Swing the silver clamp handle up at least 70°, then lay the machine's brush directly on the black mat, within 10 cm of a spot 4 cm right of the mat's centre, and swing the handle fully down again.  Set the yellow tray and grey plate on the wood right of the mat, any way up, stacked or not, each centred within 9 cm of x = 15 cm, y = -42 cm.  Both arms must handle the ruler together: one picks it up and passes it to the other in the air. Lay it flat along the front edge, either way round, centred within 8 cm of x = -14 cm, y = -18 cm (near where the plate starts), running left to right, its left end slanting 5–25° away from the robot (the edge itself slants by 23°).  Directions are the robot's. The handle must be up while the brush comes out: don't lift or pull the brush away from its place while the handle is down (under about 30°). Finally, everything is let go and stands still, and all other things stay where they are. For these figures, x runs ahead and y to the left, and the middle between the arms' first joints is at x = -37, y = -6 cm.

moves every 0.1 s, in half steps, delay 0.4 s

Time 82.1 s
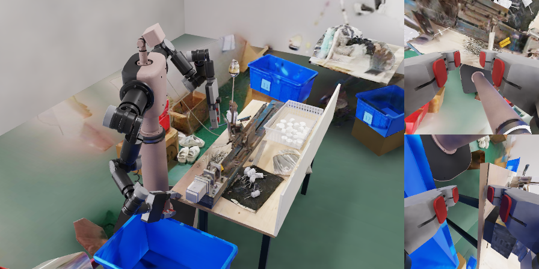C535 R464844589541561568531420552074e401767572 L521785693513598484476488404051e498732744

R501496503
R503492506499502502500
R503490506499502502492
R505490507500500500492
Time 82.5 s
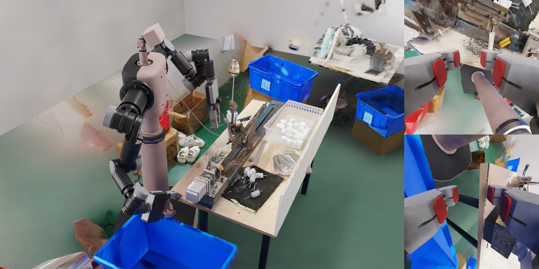C535 R464844589541561568531420552074e401766573 L521785693513598484476488404053e498732744

R505492507500500500491 L500500500500500500505
R505490507500500500489
R503490506500500500493
R505492507500500500490
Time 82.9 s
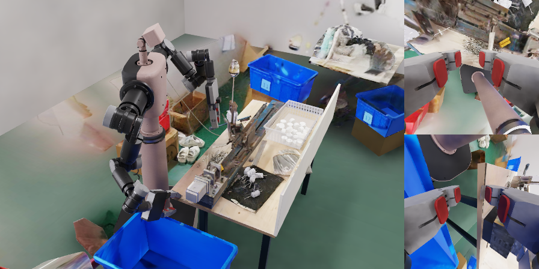C535 R464843589541562568531421553066e401766574 L521785693513598484476488404056e498732744

R503494506500500500496
R503492506500500500491 L500500500500500500507
R504494505
R503494506500500500492
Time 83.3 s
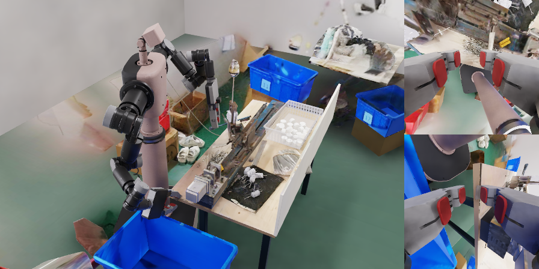C535 R465841591541562567532421553046e402766576 L521785693513598484476488404049e498732744

R503494506502500501487
R504494505502500501494
R503494504 L500500500500500500506
R503494504500502500495
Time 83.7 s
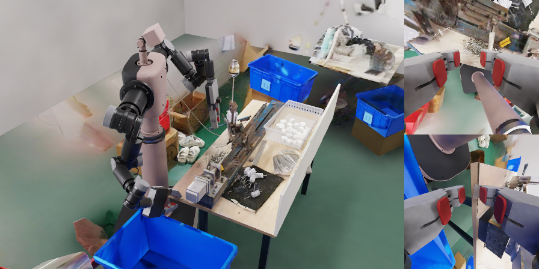C535 R466840592541562567532421553030e402766577 L521785693513598484476488404054e498732744

R501496503500502500493 L500500500500500500505
R501496503
R503494504
R503494504
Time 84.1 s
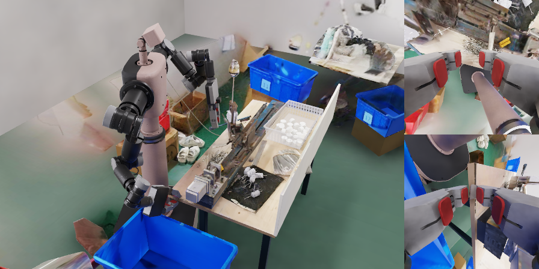C535 R466838593540561568532421553018e402766578 L521785693513598484476488404056e498732744

R503496504500500500495
R501496503500500500494 L500500500500500500507
R502496501
hold
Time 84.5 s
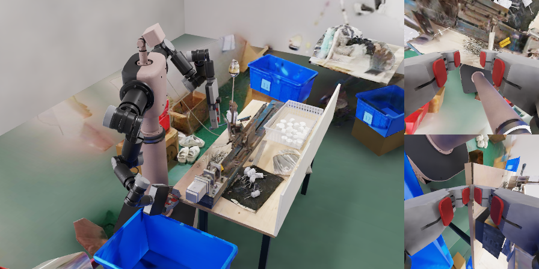C535 R467837593541561568532421553017e403766579 L521785693513598484476488404049e498732744

R500498500
hold
Re512502504 L500500500500500500505
Re512502504
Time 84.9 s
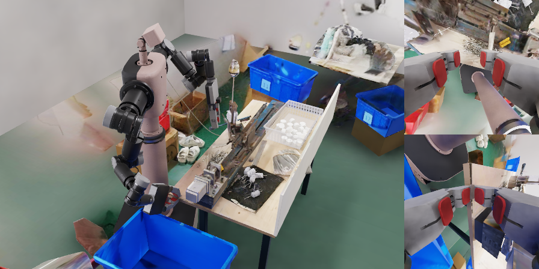C535 R467837594541561568532421552011e403766579 L521785693513598484476488404053e498732744

L500500500500500500505
hold
hold
hold
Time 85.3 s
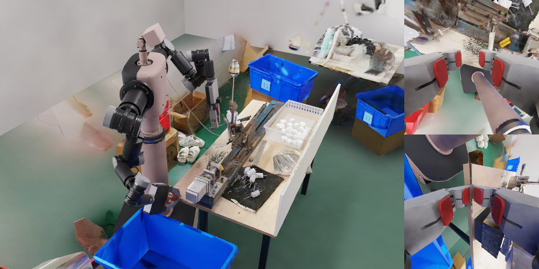C535 R467837593540562568532421553011e403766579 L521785693513598484476488404055e498732744

hold
L500500500500500500507
hold
hold
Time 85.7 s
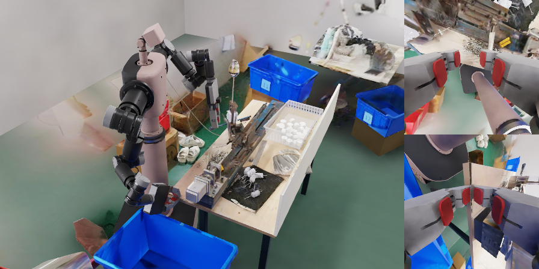C535 R467837593541562568532421553011e404766579 L521785693513598484476488404049e498732744

hold
hold
hold
hold
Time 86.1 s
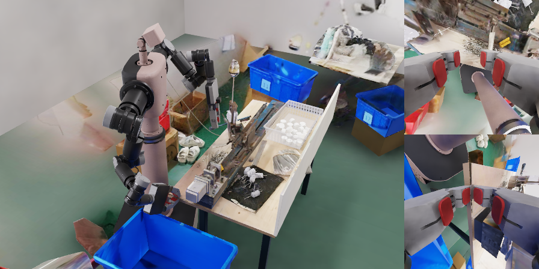C535 R467837593541562568532421553011e404766579 L521785693513598484476488404053e498732744

L500500500500500500505
hold
hold
hold
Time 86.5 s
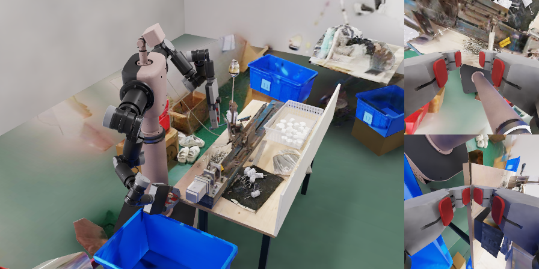C535 R467837593541562568532421553011e404766579 L521785693513598484476488404056e498732744

hold
L500500500500500500507
hold
hold
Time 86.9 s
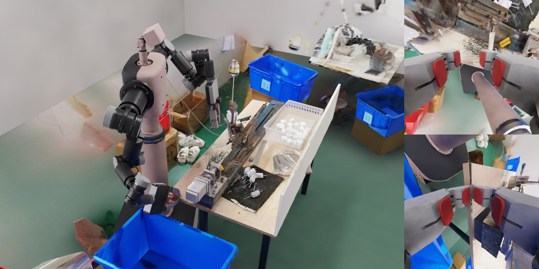C535 R467837593541562568532421553011e404766579 L521785693513598484476488404049e498732744

hold
hold
hold
hold
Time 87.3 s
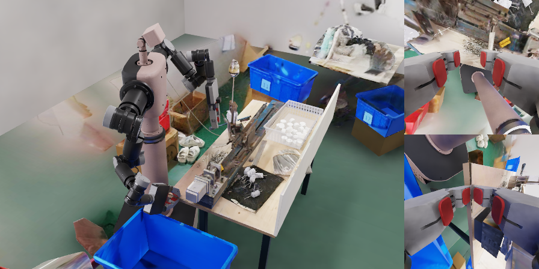C535 R467837593541562568532421553011e404766579 L521785693513598484476488404052e498732744

L500500500500500500506
hold
hold
hold
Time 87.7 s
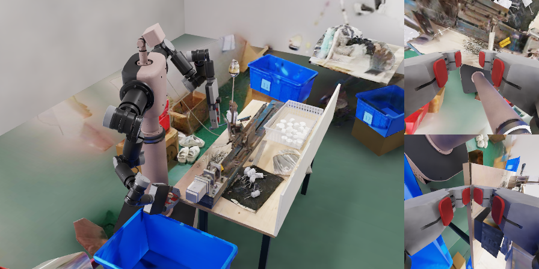C535 R467837593541562568532421553011e404766579 L521785693513598484476488404056e498732744

hold
L500500500500500500506
hold
hold
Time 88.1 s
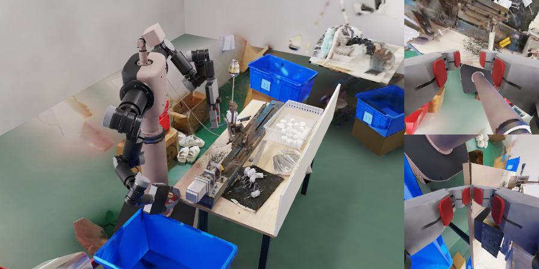C535 R467837593541562568532421553011e404766579 L521785693513598484476488404051e498732744

hold
hold
hold
hold
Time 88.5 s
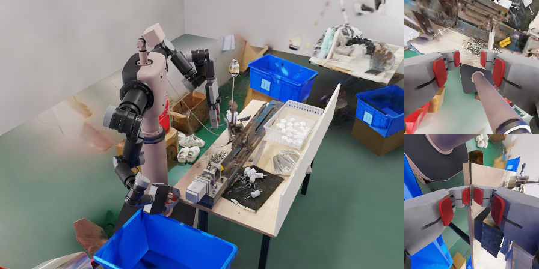C535 R467837593541562568532421553011e404766579 L521785693513598484476488404052e498732744

L500500500500500500505
hold
hold
hold
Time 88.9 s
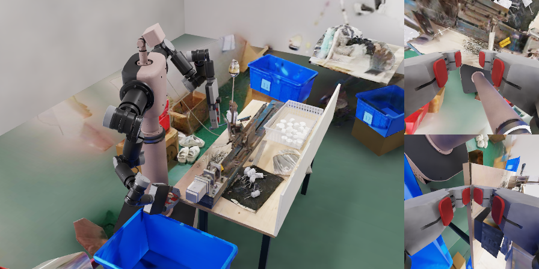C535 R467837593541562568532421553011e404766579 L521785693513598484476488404056e498732744

hold
L500500500500500500506
hold
hold
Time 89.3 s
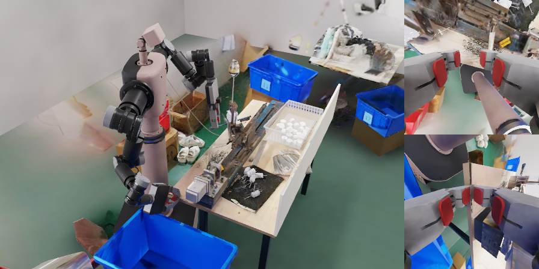C535 R467837593541562568532421553011e404766579 L521785693513598484476488404049e498732744

R497480496
R495460493
R488438476 L500500500500500500507
R479424462
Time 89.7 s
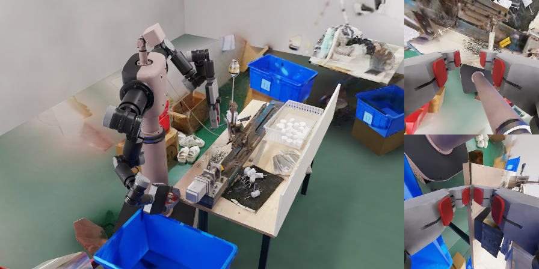C535 R467837593541562568532421553011e404766579 L521785693513598484476488404054e498732744

R486456470e510504476
R497490489e512502495
hold
hold
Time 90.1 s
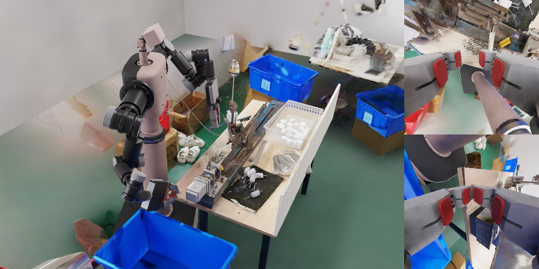C535 R463824590540561568533421552011e404766577 L521785693513598484476488404056e498732744

hold
L500500500500500500505
hold
hold
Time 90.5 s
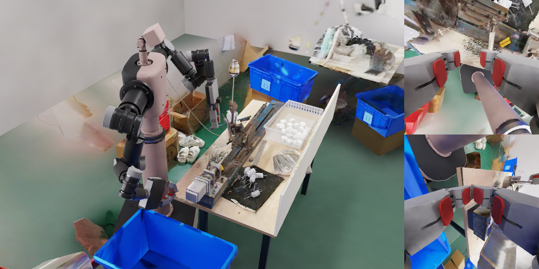C535 R463823588540562568532421553011e405767575 L521785693513598484476488404049e498732744

hold
hold
L500500500500500500507
hold
